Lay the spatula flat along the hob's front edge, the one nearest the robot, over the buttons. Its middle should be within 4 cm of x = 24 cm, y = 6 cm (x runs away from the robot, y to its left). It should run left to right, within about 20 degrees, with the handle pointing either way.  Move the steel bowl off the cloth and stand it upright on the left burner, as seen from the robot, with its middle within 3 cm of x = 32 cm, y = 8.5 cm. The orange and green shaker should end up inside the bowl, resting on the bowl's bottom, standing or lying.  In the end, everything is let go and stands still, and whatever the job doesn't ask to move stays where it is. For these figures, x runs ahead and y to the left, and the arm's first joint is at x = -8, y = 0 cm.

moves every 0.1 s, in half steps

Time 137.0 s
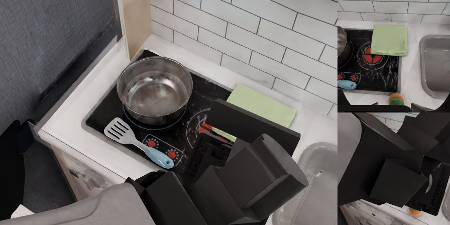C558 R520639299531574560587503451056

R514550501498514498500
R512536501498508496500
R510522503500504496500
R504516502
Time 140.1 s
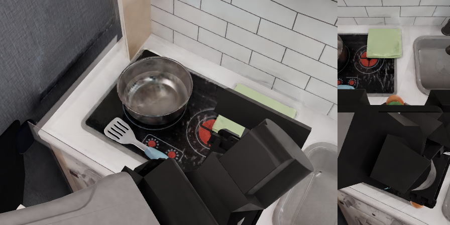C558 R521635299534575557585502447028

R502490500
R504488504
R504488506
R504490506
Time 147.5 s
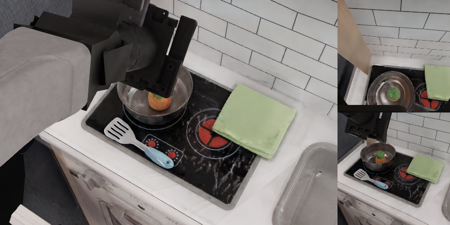C558 R495622342531569565589502455063

R467466404484500505514
R474498425482500507509
R481522445480500507500
R486536463480500507500
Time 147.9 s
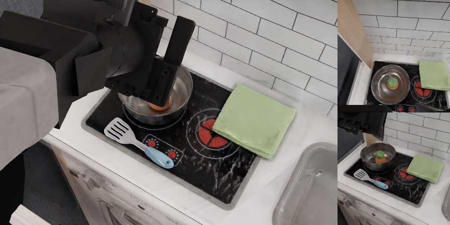C558 R493615334531569565589502455075

R488538471482500505500
R493534474486500505500
R493532478486502505500
R493524482488500505500
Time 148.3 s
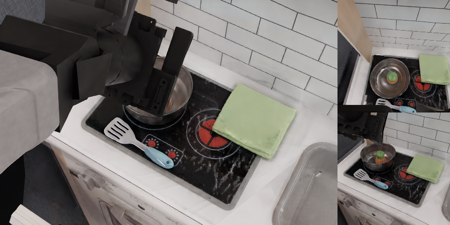C558 R492618332530573562589501455075

R495514490494500502500
R500508496
R500504500
hold
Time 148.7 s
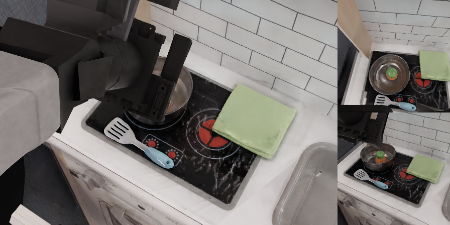C558 R491620331529574560589501455075

hold
hold
hold
hold
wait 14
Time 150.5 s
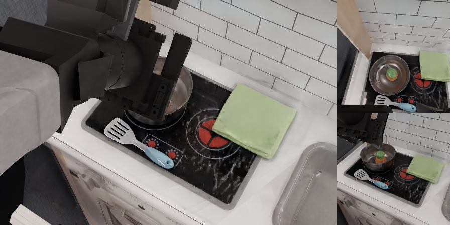C558 R491620331530574560589501455075

done
